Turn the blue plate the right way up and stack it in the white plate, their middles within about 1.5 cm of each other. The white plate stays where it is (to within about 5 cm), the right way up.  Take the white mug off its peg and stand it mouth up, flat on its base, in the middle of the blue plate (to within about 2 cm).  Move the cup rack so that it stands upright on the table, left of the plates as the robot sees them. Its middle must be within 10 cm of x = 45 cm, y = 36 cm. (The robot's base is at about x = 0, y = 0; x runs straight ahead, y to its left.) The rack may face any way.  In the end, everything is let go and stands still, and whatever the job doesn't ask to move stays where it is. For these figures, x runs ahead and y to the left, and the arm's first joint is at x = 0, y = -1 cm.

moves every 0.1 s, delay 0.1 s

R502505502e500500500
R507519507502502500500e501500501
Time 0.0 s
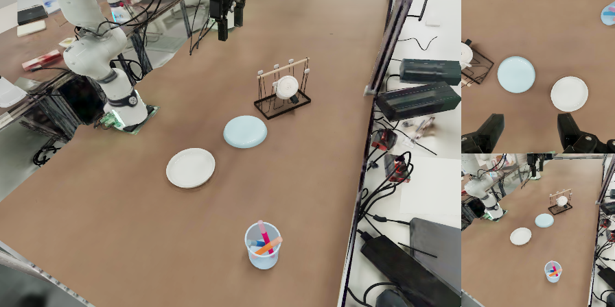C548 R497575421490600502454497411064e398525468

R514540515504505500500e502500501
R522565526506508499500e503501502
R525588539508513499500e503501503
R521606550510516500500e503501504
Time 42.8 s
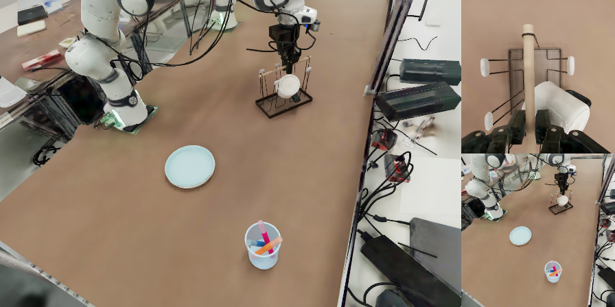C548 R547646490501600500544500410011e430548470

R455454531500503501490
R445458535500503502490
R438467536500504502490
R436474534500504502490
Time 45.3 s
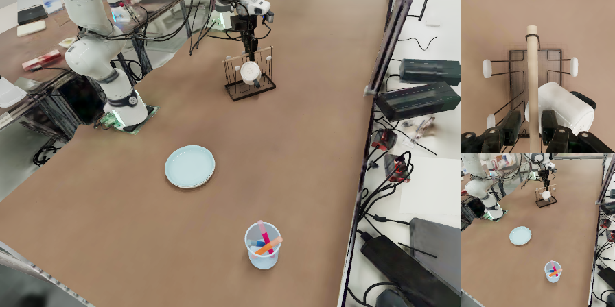C548 R511647524500600501536501407027e408529481

R491476491501498502500
R492467485504492504500
R491461478508486507500
R493463471513479510500
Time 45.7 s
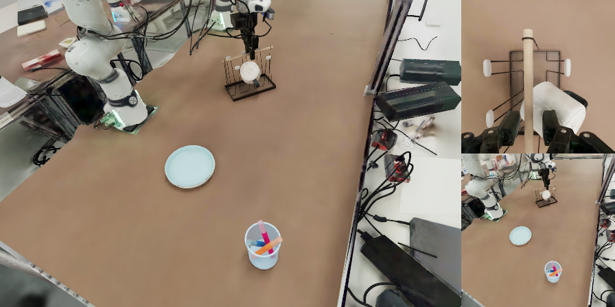C548 R511644522500600502539502408028e407528481

R494469468517473512500
R496477466523468511500
R498484468528465511500
R502491470533464508514
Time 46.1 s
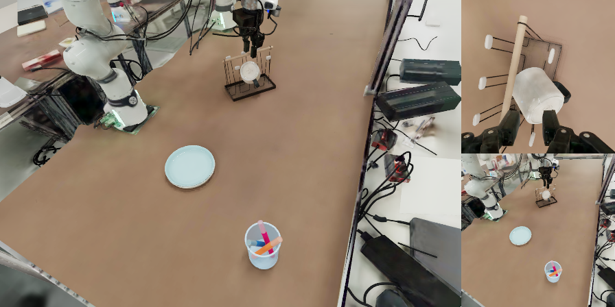C548 R510635509489598513560517422028e407528476

R506495472537465505514
R509497474540466501514
R510496475542468497505
R510497477544470492500
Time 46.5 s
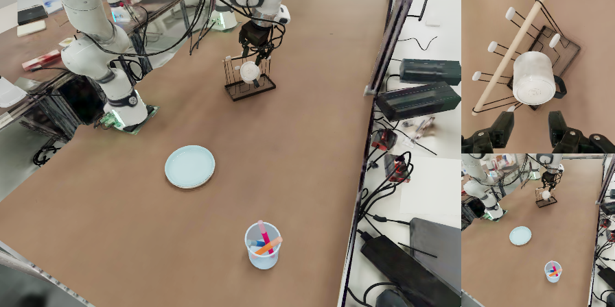C548 R511636496476591535581539455043e414535463

R510496478545472489500
R510499479545475484500
R511502481545477481500
R511507486544480478500
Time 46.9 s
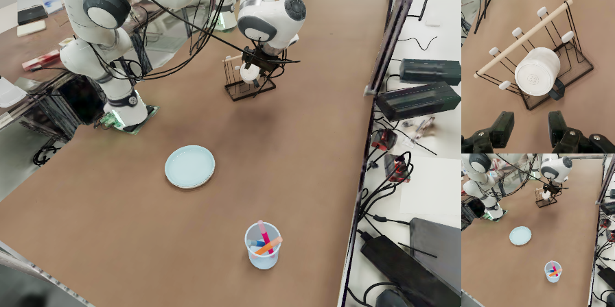C548 R513641484471576558592539495042e420548447

R510510491544482475500
R510513499543486472500
R509515504543488469500
R507517512540492468500
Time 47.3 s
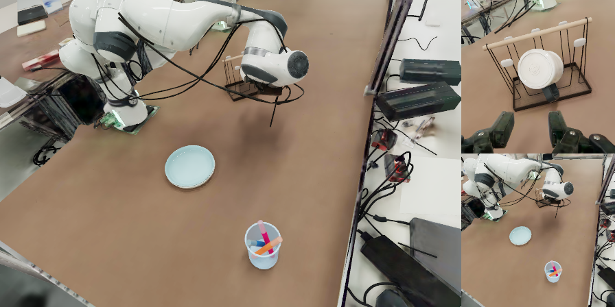C548 R514651479474557578597513522042e423565434

R506518517538494468500
R507516521532497472500
R507513522527499476500
R508503520520501483500
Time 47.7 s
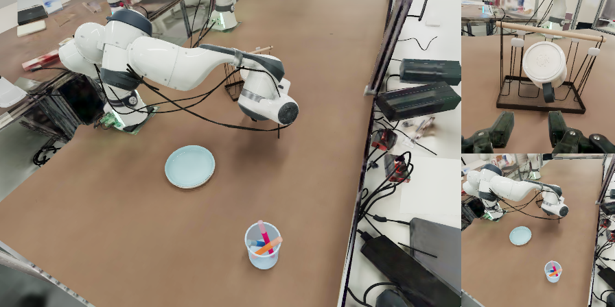C548 R513664482480538590593480529042e422581425

R508495516515501488500
R508485510511502491500
R508479505508502493500
R508476502507502494500
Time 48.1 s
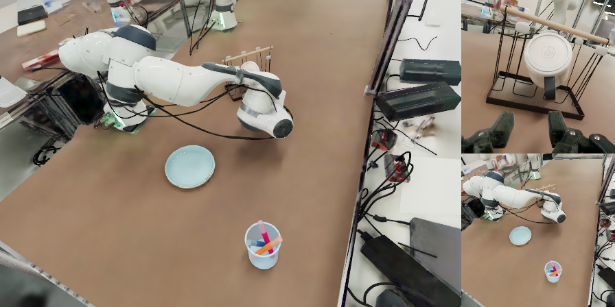C548 R514670486482531594591469527042e422589423

R506476502507501495500
R505477501507501495500
R504478502507501496500
R503481501506501497500
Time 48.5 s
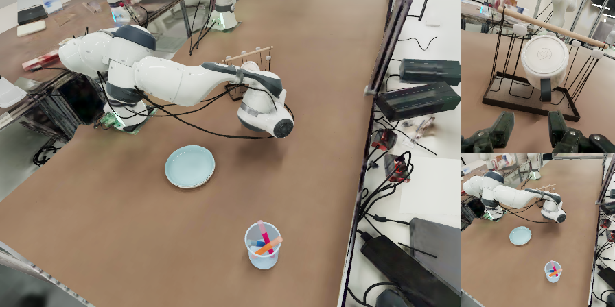C548 R515668486484529594591466526042e422589423

R500487501504500498500
R497493501
R497498502
R497500502
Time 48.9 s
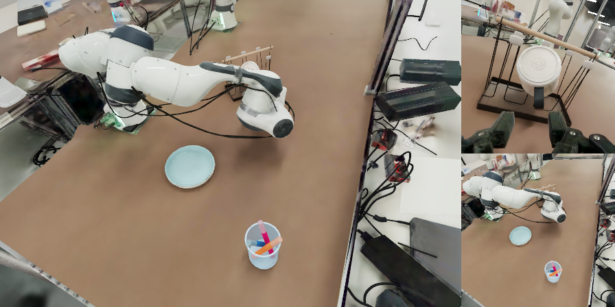C548 R516664486485526595590463524042e421589422

R498501502
R499501502
hold
hold
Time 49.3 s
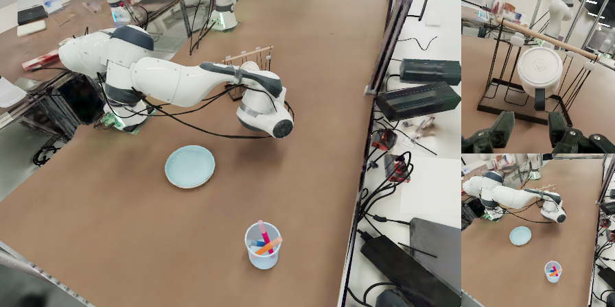C548 R515664486485526595590463524042e421589422

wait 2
R501501503
R502501506
R504502512500501500500
R506504518
R508506524
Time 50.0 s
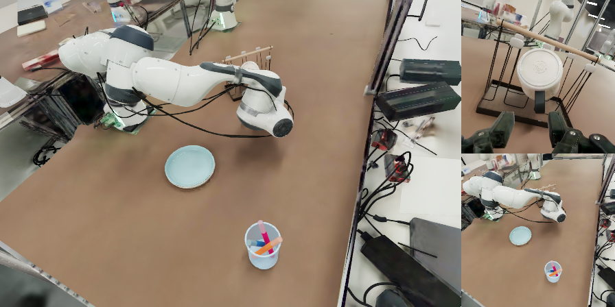C548 R515664488484525596590463524042e421589422

R508508529500502500500
R506510530
R504511530
R502510526
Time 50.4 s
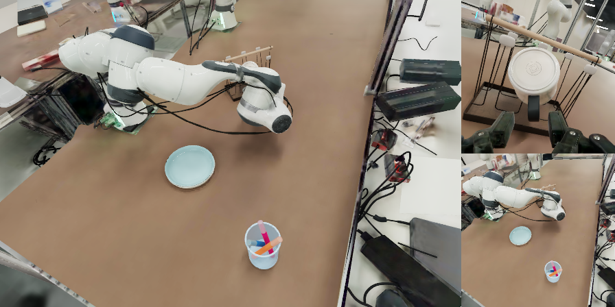C548 R516665496485524596590463523042e422589422

R501509522
R502508517
R503507513
R504506508498501499460
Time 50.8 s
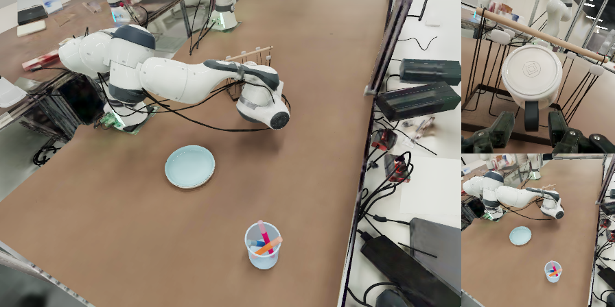C548 R515667502485523596590463523042e423589423

R504505505498501499460
R504504503498501499460
R504504502499501499469
R505503500499501499481
